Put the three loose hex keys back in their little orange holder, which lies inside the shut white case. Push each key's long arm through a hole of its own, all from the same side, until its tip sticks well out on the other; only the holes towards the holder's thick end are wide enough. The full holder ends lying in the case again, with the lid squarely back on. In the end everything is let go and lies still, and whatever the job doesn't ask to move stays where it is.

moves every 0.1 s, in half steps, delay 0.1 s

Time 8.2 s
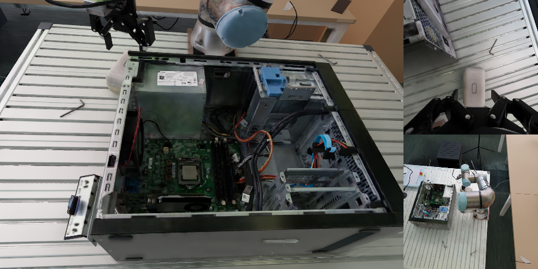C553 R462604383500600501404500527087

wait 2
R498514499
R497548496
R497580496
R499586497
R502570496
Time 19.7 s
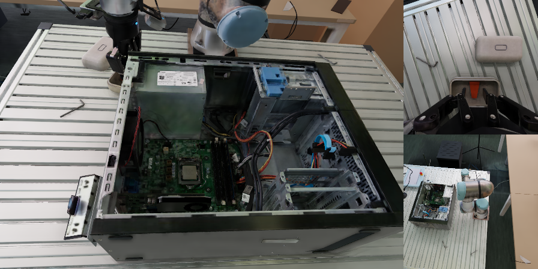C553 R462619382500600500527500596048

R503512499
R501506498
hold
hold
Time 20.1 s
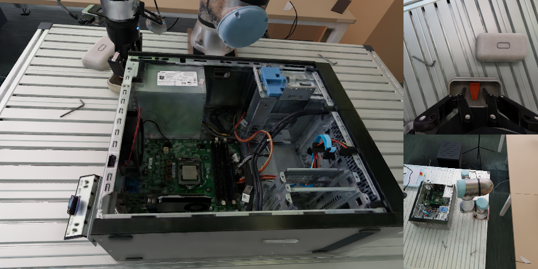C553 R462621382500600500527500596048

hold
hold
hold
hold
R499500502500500500463
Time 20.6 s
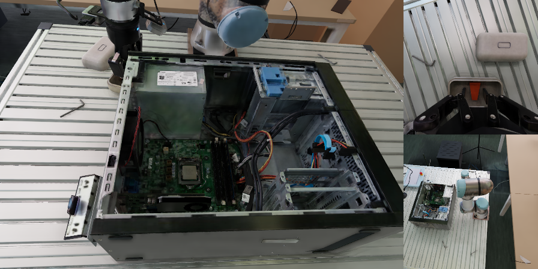C553 R462622382500600500527500596048

R499500502500498500463
R499500502500498500463
hold
R500500500500500500474
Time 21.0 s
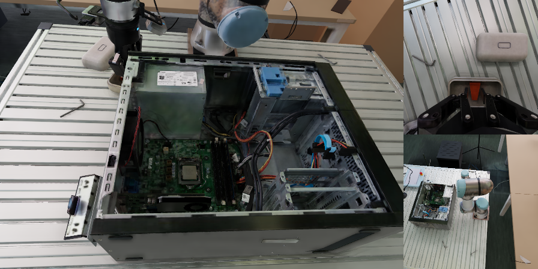C553 R462622382500600500527500596031

R500500500500500500487
R500500500500500500487
R500500500500500500487
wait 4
R500464500
R500428500
R478404495
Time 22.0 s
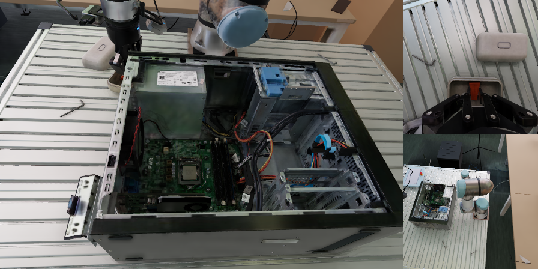C553 R462621382500600500526500596024

R458392490
R460414491500454500490
R468440493500406500490
R479466496500410500490
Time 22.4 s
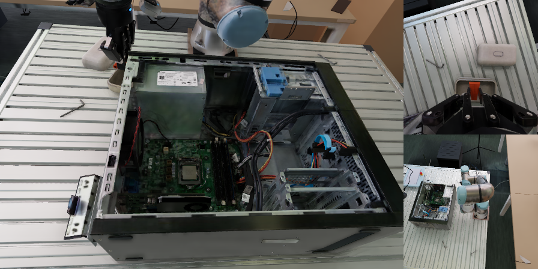C553 R459610382500600500521500598024

R487482498500428500490
R494490499500456500490
R496494498499478502490
R498496499499490502490
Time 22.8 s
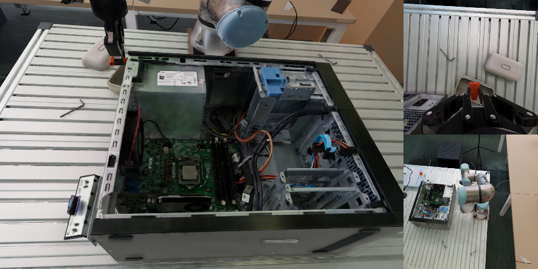C553 R457607381501600500489500599024

hold
R486500497500496500490
R458506490500490500490
R417514483500478500490
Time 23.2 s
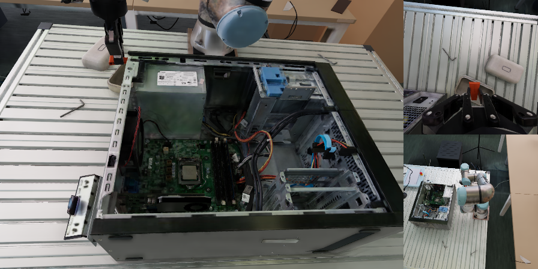C553 R457606381500600500485500599024

R370528473500468500490
R334548466500458500490
R310570463500452500490
R309588462500450500490
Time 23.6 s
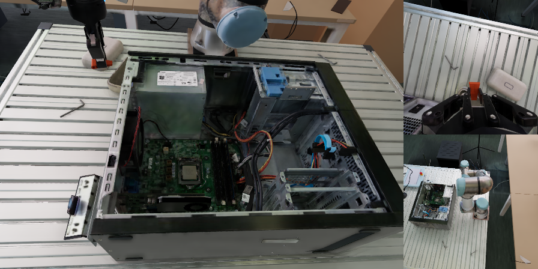C553 R440610378500600500470500595024

R327594466500454500490
R365584475500464500490
R410562484500476500490
R446540491500488500490
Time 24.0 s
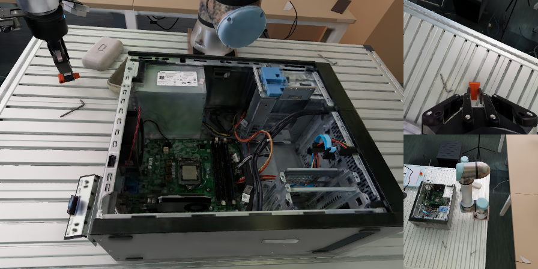C553 R422619374500600500454500589024

R473522495
R487512498
R494506499
R498504499
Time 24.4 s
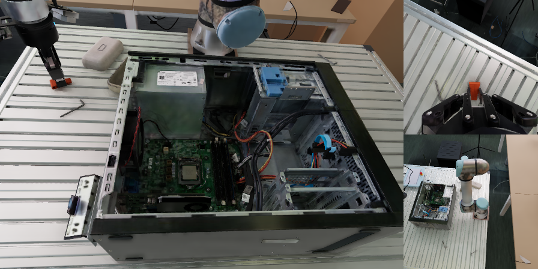C553 R418622373500600500450500587024

hold
hold
hold
hold
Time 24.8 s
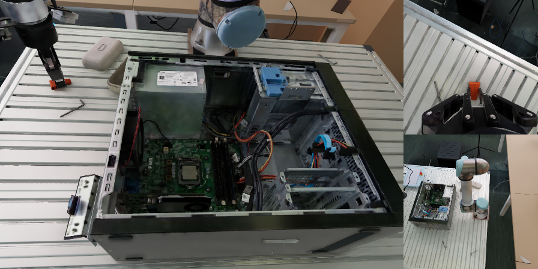C553 R417623373500600500451500587024

hold
R500500500500500500515
R500500500500498500515
R500500500500498500515
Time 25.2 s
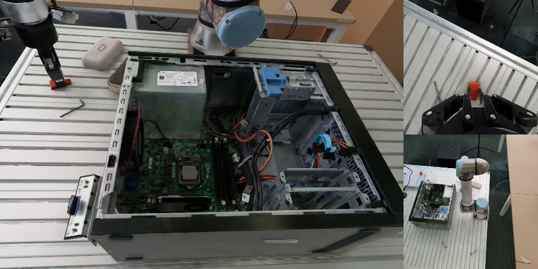C553 R417623373500600500451500587024

R500500500500498500515
R500500500500500500512
hold
hold
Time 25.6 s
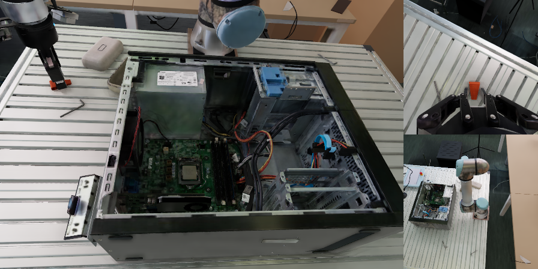C553 R417623373500600500451500587039

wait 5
R500488500
R500476500
R516450486500498500474
R531428473500498500474
R530438472500498500474
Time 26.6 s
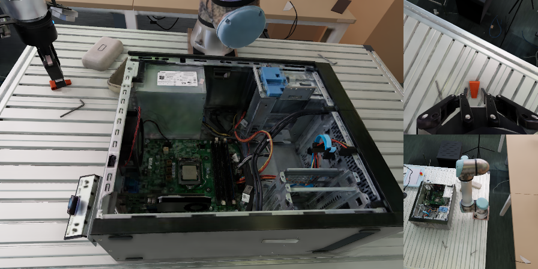C553 R418620373500600500451500587040

R524452479
R515472488500500500485
R508484493
R504492497
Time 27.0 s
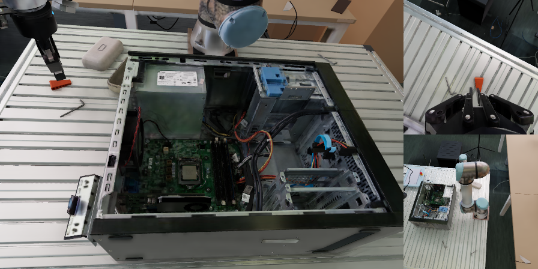C553 R421614370500600500451501587014

R501494498
hold
hold
hold
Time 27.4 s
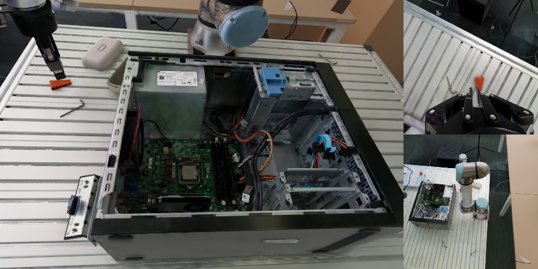C553 R421613370500600500451501587014

R534496472502484501500
R599488427500452500500
R634486406500436500500
R621488420500444500500
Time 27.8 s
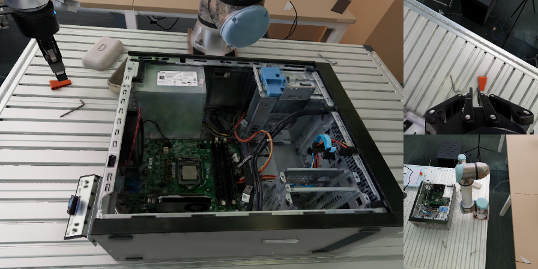C553 R425612366500600500445500583014

R589492444500460500500
R551496470500476500500
R528500485500488500500
R514502494500494500500
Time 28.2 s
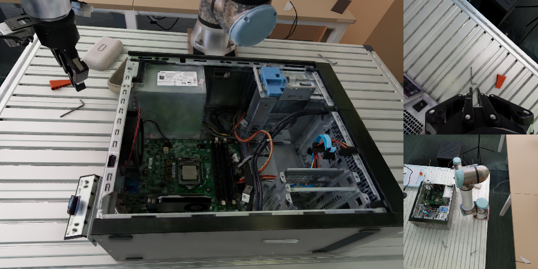C553 R437611358500600500430500571014

R508502497
R504502500
hold
hold
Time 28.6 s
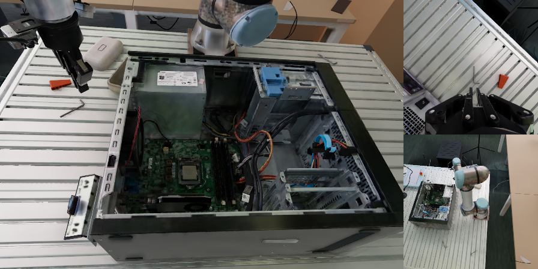C553 R439611358500600500428500570014

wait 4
R487524491
R471568474
R463592466501498498500
R469582469
R480560477
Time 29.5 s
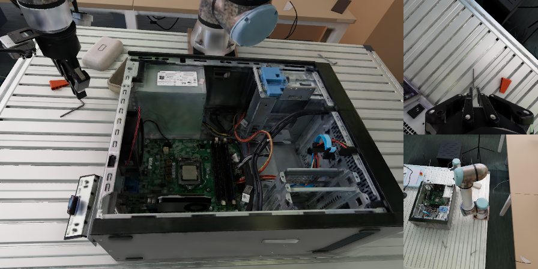C553 R435618355500600500428500570014

R489536486
R496518491
R498508495
hold
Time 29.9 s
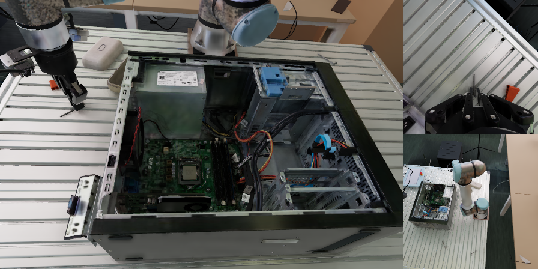C553 R434623354501600500428500569014

R502496501
R503492504
R503492504
R503492504
